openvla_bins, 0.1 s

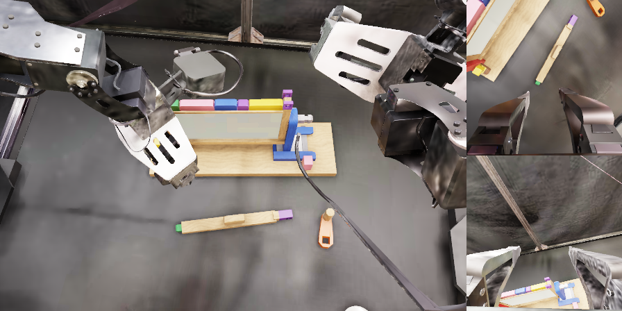R 135 -134 433, -5 -64 77, 94 23 25, 63. L -78 19 560, 23 48 85, 58 63 -51, 35. Camera 699, -1 -43 -90

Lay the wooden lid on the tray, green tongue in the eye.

128 128 128 128 128 128 227 132 133 134 132 133 134 121
